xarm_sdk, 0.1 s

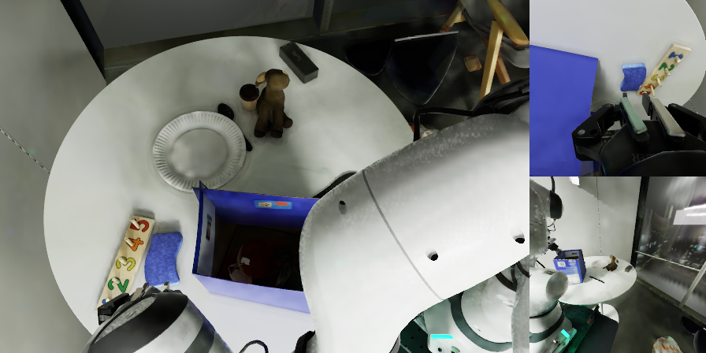R 415 447 139, 46 -31 -83, 61 80 3, 31. Camera 210 384 805, 34 -30 -89, -66 -76 1
arm.set_servo_cartesian([415.2, 447.4, 139.4, 177.7, 33.5, 141.5])
arm.set_gripper_position(299)

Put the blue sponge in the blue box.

arm.set_servo_cartesian([440.9, 461.5, 82.5, 179.3, 37.0, 144.4])
arm.set_gripper_position(295)
